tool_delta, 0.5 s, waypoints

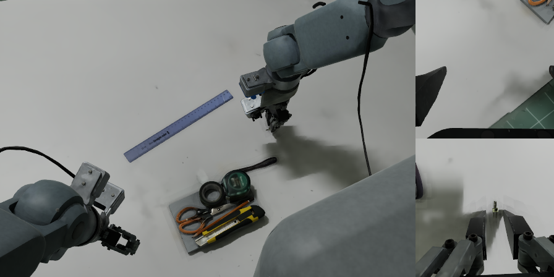R 156 1106 628, 0 100 0, -34 0 94, 19. L -180 950 306, 12 97 23, 89 0 -45, 101. Camera 1124, 0 88 47, 100 0 0

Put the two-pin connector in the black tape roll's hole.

R502501503500501499481 L500500500500500500501
